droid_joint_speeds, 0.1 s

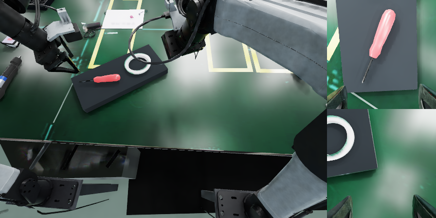R joints 29 110 96 -44 1 4, 432 -77 164, 48 24 -84, 43 -90 -2, 60. L joints -2 101 93 -70 15 54, 368 251 168, 18 -27 -95, -84 -54 0, 71. Camera 45 -69 521, 44 6 -90, 6 -100 -3

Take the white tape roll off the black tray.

[0.09, 0.40, 0.35, 0.08, -0.08, -0.08, 0.44, -0.07, 0.30, 0.26, -0.11, 0.01, 0.33, 0.34]
